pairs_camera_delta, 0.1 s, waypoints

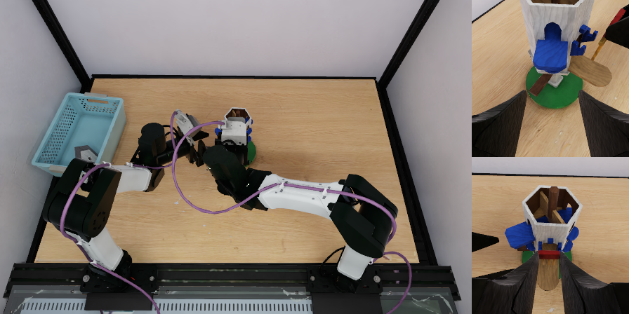R -2 -49 908, 7 -76 65, 100 3 -6, 23. L -76 -46 974, 84 -37 40, 53 73 -43, 60. Camera 963, 1 -50 -87

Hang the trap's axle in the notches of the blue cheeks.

R: position x=+1 y=-2 z=+1 rotation rx=+0.0 ry=-0.2 rz=+0.3 grip=-23 | L: position x=-1 y=+1 z=+1 rotation rx=-0.4 ry=-0.3 rz=+0.1 grip=+1
